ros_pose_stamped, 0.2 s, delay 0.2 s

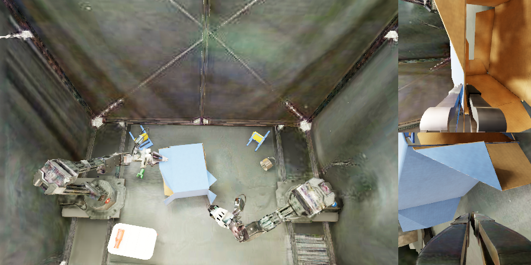R -47 -32 107, 60 60 -53, -25 -49 -83, 0. L 154 171 154, 14 -94 -30, -4 29 -96, 2. Camera -234 23 1239, 44 -1 -90, 2 -100 1
right_pose: {position: {x: -0.0467, y: -0.0321, z: 0.1068}, orientation: {x: -0.835, y: 0.264, z: -0.222, w: 0.428}}
right_gripper: {position: 0.0000}
left_pose: {position: {x: 0.1542, y: 0.1712, z: 0.1541}, orientation: {x: -0.059, y: 0.803, z: -0.592, w: 0.044}}
left_gripper: {position: 0.0022}

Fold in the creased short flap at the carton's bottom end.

right_pose: {position: {x: -0.0167, y: -0.0516, z: 0.0752}, orientation: {x: -0.833, y: 0.268, z: -0.257, w: 0.410}}
left_pose: {position: {x: 0.1540, y: 0.1712, z: 0.1539}, orientation: {x: -0.059, y: 0.803, z: -0.592, w: 0.044}}
left_gripper: {position: 0.0000}
